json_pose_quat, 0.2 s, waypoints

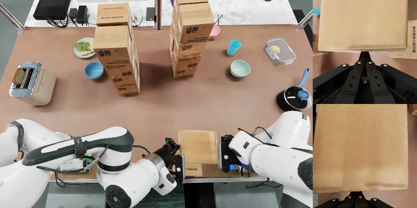R -35 -235 340, 24 21 -95, 97 2 24, 0. L -28 -62 332, 41 -50 -76, -88 -2 -47, 1. Camera -96 15 1025, 36 1 -93, 0 -100 -1
{"right": {"position": [-0.035, -0.235, 0.340], "rotation": [0.013, 0.683, 0.712, 0.159], "gripper": 0.000}, "left": {"position": [-0.028, -0.062, 0.332], "rotation": [0.015, 0.625, -0.699, 0.347], "gripper": 0.001}}

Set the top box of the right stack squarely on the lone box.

{"right": {"position": [-0.056, -0.225, 0.312], "rotation": [-0.011, 0.683, 0.704, 0.195]}, "left": {"position": [-0.058, -0.082, 0.320], "rotation": [0.028, 0.613, -0.694, 0.377], "gripper": 0.000}}
